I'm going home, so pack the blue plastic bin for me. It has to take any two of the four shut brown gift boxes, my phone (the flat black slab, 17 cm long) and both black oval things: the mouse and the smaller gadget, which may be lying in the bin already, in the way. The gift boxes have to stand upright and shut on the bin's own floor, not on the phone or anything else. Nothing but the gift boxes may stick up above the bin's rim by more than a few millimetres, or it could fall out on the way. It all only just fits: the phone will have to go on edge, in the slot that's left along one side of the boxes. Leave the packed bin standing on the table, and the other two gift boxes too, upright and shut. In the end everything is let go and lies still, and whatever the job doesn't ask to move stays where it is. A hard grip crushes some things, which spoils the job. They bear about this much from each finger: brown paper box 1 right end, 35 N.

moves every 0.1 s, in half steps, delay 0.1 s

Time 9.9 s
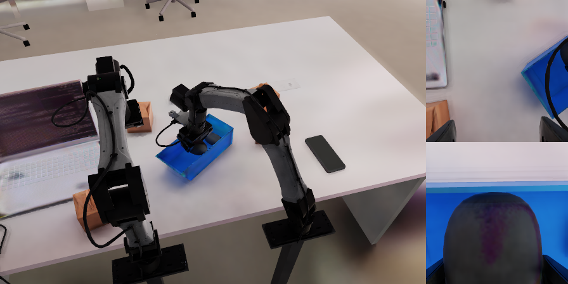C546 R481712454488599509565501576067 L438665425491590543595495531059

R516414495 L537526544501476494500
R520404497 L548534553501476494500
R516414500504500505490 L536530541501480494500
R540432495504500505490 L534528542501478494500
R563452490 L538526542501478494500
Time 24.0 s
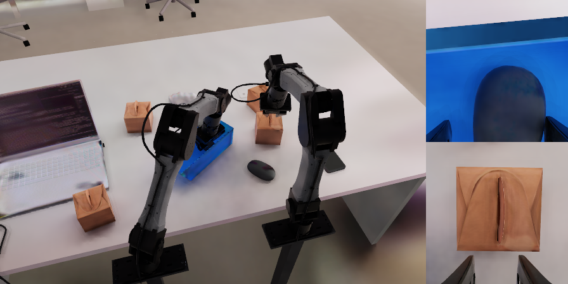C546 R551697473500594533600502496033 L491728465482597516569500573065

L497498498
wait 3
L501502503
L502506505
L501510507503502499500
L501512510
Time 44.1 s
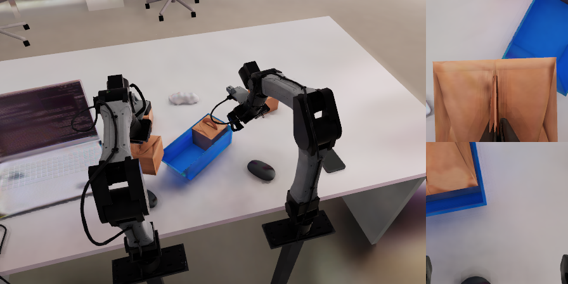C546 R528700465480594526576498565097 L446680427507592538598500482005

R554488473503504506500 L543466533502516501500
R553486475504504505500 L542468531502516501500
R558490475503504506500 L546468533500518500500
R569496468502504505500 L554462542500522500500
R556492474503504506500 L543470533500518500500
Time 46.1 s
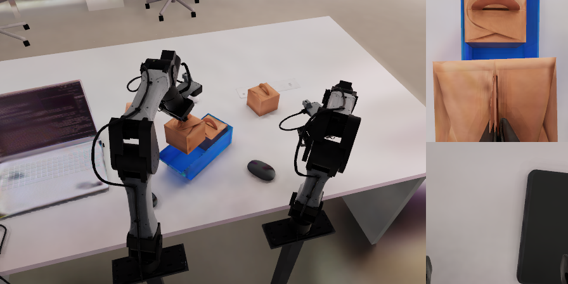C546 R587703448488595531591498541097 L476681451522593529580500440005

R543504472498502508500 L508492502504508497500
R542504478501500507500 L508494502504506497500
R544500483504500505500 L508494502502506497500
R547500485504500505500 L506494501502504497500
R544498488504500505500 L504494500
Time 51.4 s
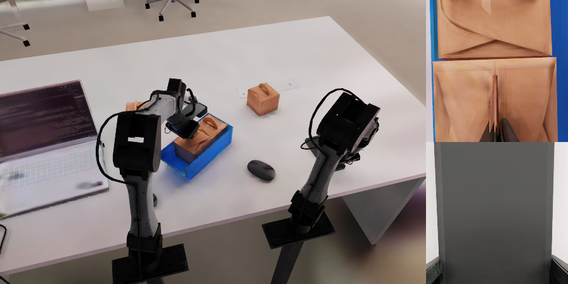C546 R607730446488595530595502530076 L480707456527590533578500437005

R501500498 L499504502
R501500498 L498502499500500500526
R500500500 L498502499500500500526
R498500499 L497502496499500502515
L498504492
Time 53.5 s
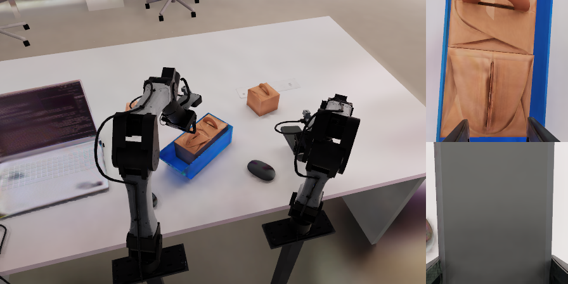C546 R577711442476594524596519520076 L479696454533590527583485447041

R403452510511512529490 L505436491496482470500
R425456511513510526490 L505438496500486475500
R427454512513512526490 L506434497500486475500
R422454511510514526490 L508432493499486474500
R406450509511512529490 L507430492498484471500
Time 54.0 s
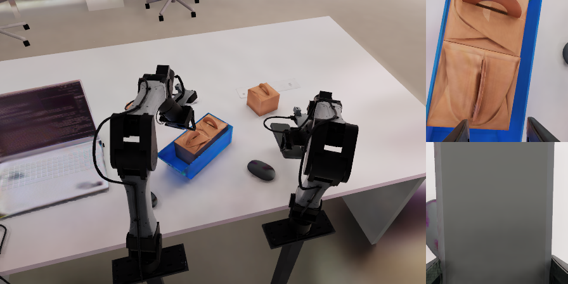C546 R563708441470592524595527515076 L479692452541588524586471457041

R427454512511510525490 L506438494500486475500
R429454513512514527490 L507436492500486475500
R423452514510514526490 L508434491499486474500
R407446514513512530490 L508430491498484471500
R429450520515510527490 L506436494502486476500
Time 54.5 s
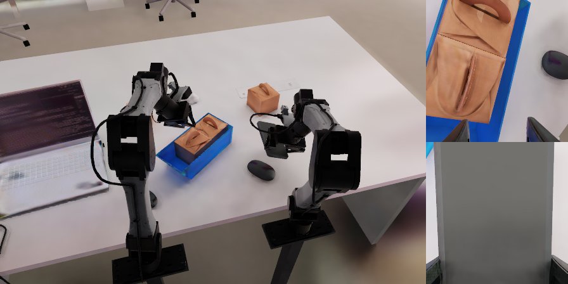C546 R549704439463590524593536510076 L479688451549584524586458469041

R430448523515514527490 L507434492500486475500
R423446523514514528490 L507434492499486474500
R404442519516512529490 L506432490496482470500
R430446523516512525490 L506438494500488475500
R434444527518514526490 L507436492500486475500
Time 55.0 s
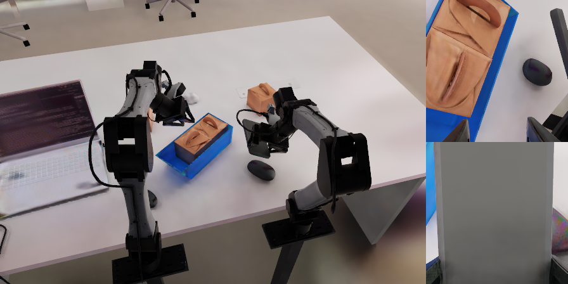C546 R534701437456586524589545505076 L478683449557579524582446482041

R429442529518516526490 L506434490499486474500
R409436527518514529490 L504430489498482471500
R429438529520510525490 L505438491501488478500
R429432533519514527490 L507440492503490479500
R422428536520516530490 L508446491502492480500
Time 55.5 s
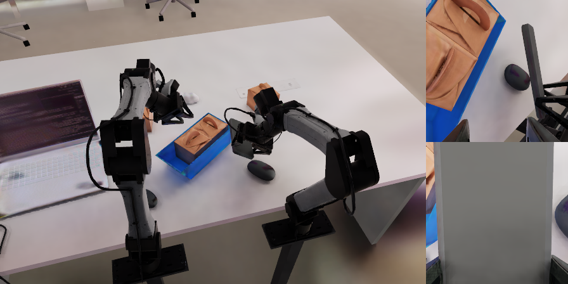C546 R523699436452584525587550498076 L479678448563573526577437492041

R402420535521514532490 L505446491500490479500
R421424538520512530490 L503450490503492483500
R420418544522514531490 L504456493505496487500
R422416545522514531490 L506462494508498491500
R413414541523512533490 L505468496508500493500
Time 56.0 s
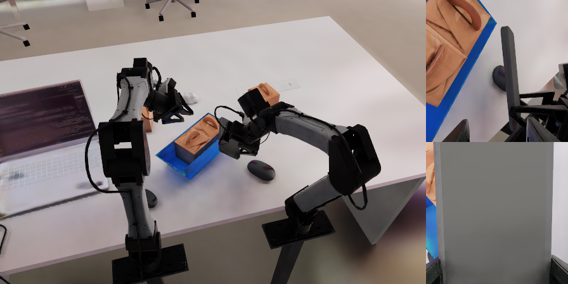C546 R511697435449582527583555492076 L479675447566570527573432499041

R418414539523512533490 L503468495508500493500
R436418540522510531490 L504470497508502493500
R442418541521510528490 L504474497507502495500
R448420540521508528490 L503484499505502498500
R447422537522506526490 L502490501
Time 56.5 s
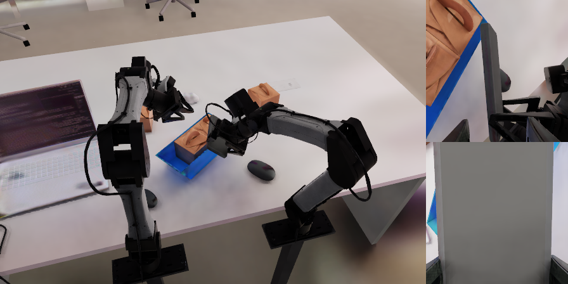C546 R502694435446579529580559488076 L479672447568568529571430497041

R451424534522504526490 L499492502
R453422535522504526490 L499494502
R454422536522504526490 L499494502
R453420535522504526490
R455422535522502526490
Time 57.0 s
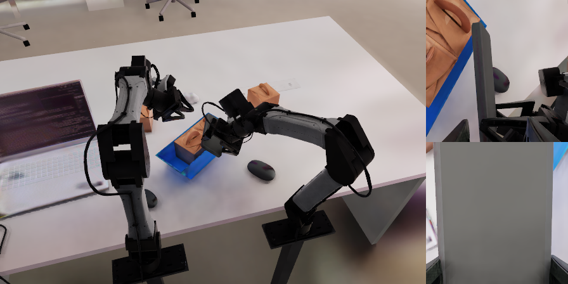C546 R498693435445578530578561486076 L479671447568567529571430496041

R460424535523502524490
R467426534521502523490
R469426535522500522490
R470426533522500522490
R470428533522500522490
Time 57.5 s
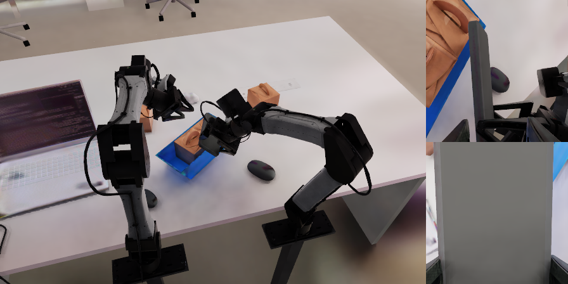C546 R497692435444576532577562486076 L479671447568567529571430496041

R474436529520500521490
R481452521516498516490
R490468513510498510490
R496478507508498507490
R496484503504498505490
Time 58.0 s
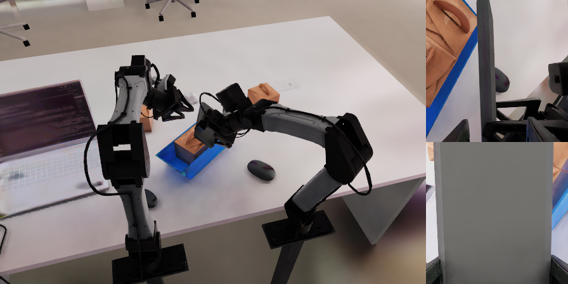C546 R493686439438569537572569491076 L479671447568567529571430496041

R498490499
hold
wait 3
L507510508
L514520517
L525534528
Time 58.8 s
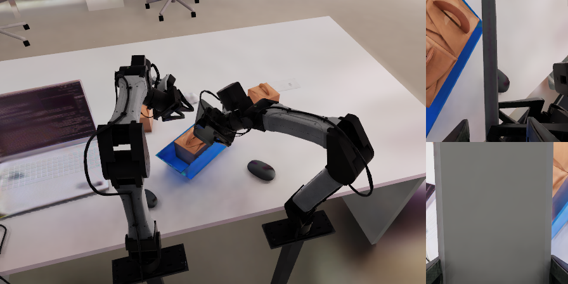C546 R493684439437568538571570493076 L479671447568567530571430495041

L534550537500500500500
L542562535
L541570532494500499500
L533564528493498501500
L527554525494496499500
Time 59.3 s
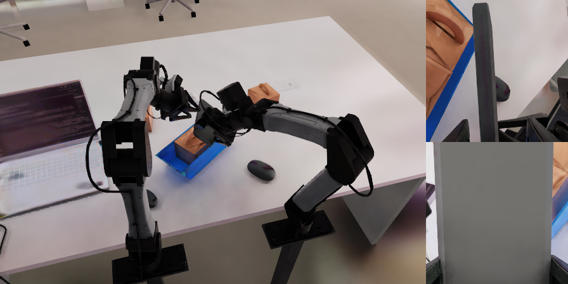C546 R493684439437568538571570493076 L485676452568566531571430492041

L520542518495496502500
L514538512493498501500
L508536509493498501500
L508536507493498501500
L507534504493498501500
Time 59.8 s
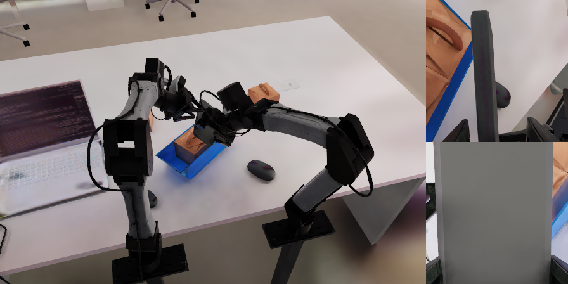C546 R493684439437568538571570493076 L487677454568566532571430492041

L507536504490498501500
L506530501490500501460
L503520502495500502460
L503508499497500501481
L498504499499500502488
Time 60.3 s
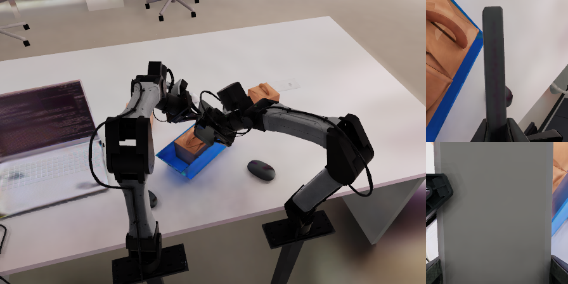C546 R493685439437568537571570492076 L488681454568567530571430495013

L498504499501500503488
L498502499501500503488
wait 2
R499498502502500501523
R499498502502500501523
R499498502502500501520
R504512497 L504490500503502495490
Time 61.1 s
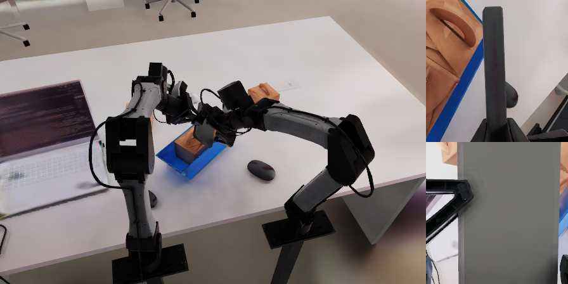C546 R492681440435565539569572495097 L487684454565570530574433497013

R505526496492502493500 L507484499504504493490
R505526496492502493500 L509484500502504492490
R525508493494502494500 L507484499502504492490
R543488492494502494500 L507484499502504492490
R565474486494496490495 L506486501504502493490
R579458482497490489495 L503488502
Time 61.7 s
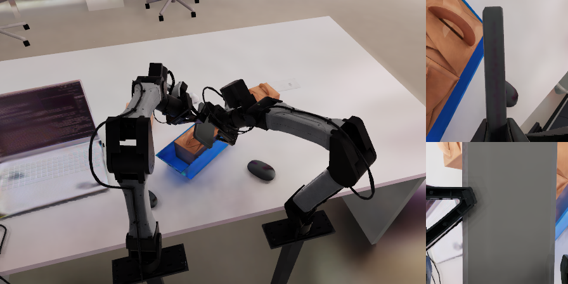C546 R497680440437566540570571493096 L487683453567568529572431496013

R556470479497488489500 L501490503
R552510472496474479500 L503496506506504506490
R552548469494464469500 L508500509508510514490
R561566470496456463500 L513506514513518526490
R564568472498452460500 L516516516514522536490
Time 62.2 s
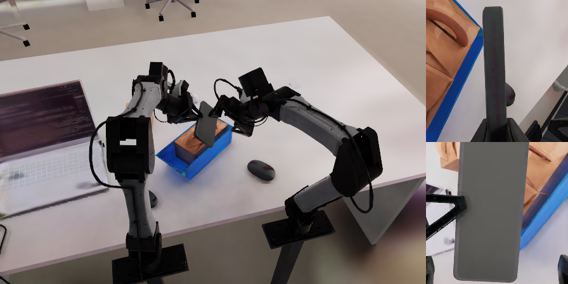C546 R509676441440571537577564502093 L489681455568568528573432490013

R560570467498446460500 L511526513515524543490
R560570467498446460500 L504530509515524547490
R562566468498444460500 L496528507515526550490
R562562468498444460500 L492524507514526552490
R563562466497444461500 L488522505514526552490
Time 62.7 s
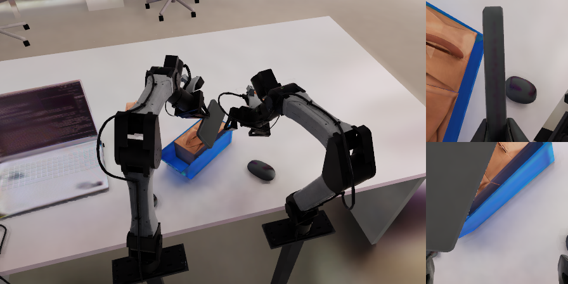C546 R522687440451584524586543526093 L494683457557579525581451469013

R563558469498446462500 L486524504516526553490
R565558470498448462500 L485524503516526553490
R568562469498448460500 L485524503516526553490
R569568468496448459500 L484522507516526553490
R568572465494452458500 L483522509516524553490
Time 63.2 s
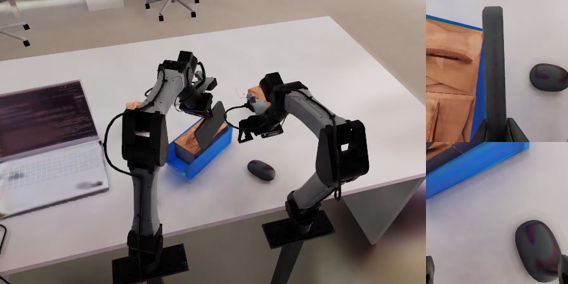C546 R533694440464592518582522552093 L496685458541588525582476448013

R552562465491462467500 L480518507512516544490
R545558465489468471500 L478516506509510537490
R538554469490472474500 L475514507507506532490
R537554468489474475500 L477510508508506527490
R532548472489478478500 L480510507507504525490
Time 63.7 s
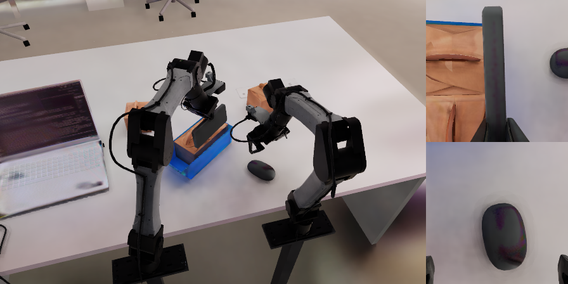C546 R540702439477596514573508568093 L496686458530592526579492439013

R524538474490484485500 L483508506504502521490
R521536475489488487500 L483508506504500518490
R519536474489488487500 L483506506503498515490
R517538473489488487500 L481506505503498515490
R517540473487488486500 L483506506501496514490
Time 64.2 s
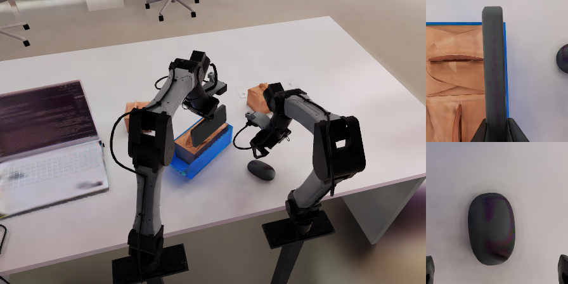C546 R543705439483597514567501575093 L496687458527592527577496437013

R516540472486490488500 L485506506500496512490
R513534473487494490500 L489504503501498507490
R511528472488496493500 L493504501
R510522474487498495500 L497502498
R509522473487498495500
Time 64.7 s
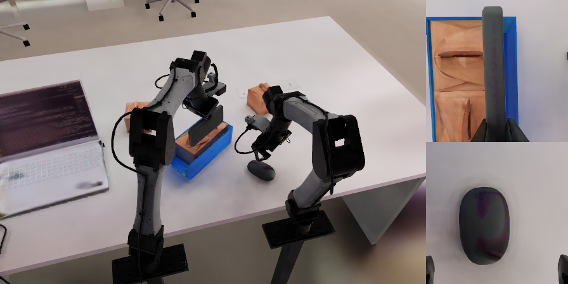C546 R544707439486598514564498577093 L494687459522593528578500437013

R508520470486500497500
R508520470486500497500
R507518472486500497500
R506512478488500498500
R503508486492500498500
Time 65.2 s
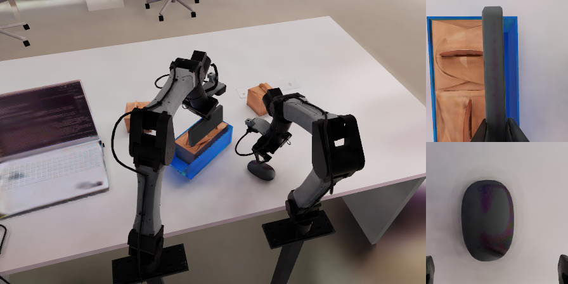C546 R545709437487599510564500577093 L494687459522594528578500437013

R502504492
R500502496
hold
L500496500
L502496501
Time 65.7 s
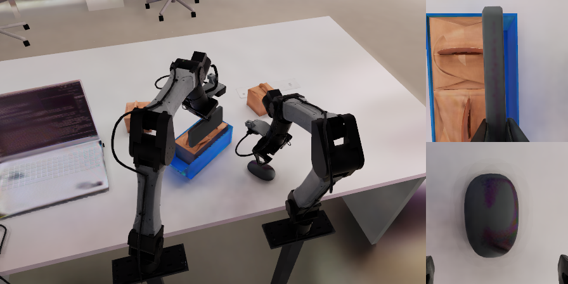C546 R545710436488599508564501577093 L494688459522594527578500437013

L502496501
L502496501
L502494501
L502496501
L502496501
L499496502
L499496502
L500496500
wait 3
L503500499
L507502499
L513506498
L516510495
L519512495
L518510496
